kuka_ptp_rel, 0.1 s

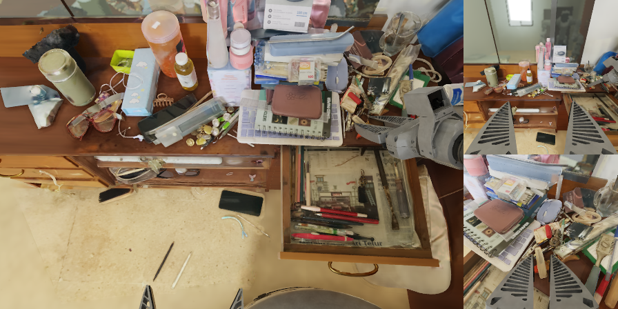R joints -21 11 1 -73 -44 -54 46, 718 -81 90, 57 31 -76, 47 -88 0, 32. L joints 128 -4 -8 -164 -6 17 -5, 338 266 269, 93 2 -37, 2 -100 1, 119. Camera 370 192 717, 38 7 -92, 5 -100 -5

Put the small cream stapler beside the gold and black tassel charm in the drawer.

R: PTP_REL {A1 0.06, A2 -0.03, A3 -0.11, A4 0.06, A5 0.01, A6 -0.08, A7 0.02}
R: GRIP(0.0)
